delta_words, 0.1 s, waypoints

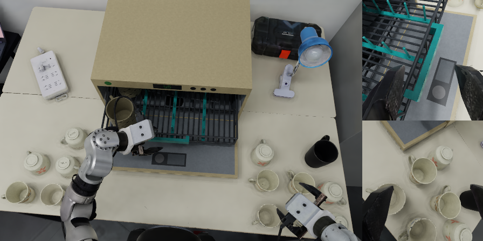R 275 762 117, -30 71 64, 64 -35 68, 82. L -67 782 283, 75 61 26, 25 11 -96, 52. Camera 958, 0 92 40, 100 0 0

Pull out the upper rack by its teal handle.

R right 0 tipaway 0 L right 1 up 1 away 7 tipnear 4 tipright 1
